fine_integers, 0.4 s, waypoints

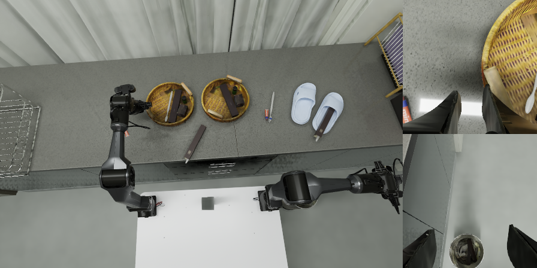R 22 -678 174, 7 -67 -74, -99 -10 0, 60. L 416 287 133, 41 3 -91, 11 -99 2, 17. Camera -43 -8 1017, 33 2 -94, -5 -100 -3
2167,-67792,17355,18921,-17094,7307,5965,41591,28708,13349,-30577,-1809,-6619,1690

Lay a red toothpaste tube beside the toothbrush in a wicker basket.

2182,-67800,17376,18923,-17105,7298,5966,37857,35341,12162,-30145,-4419,-5753,1690
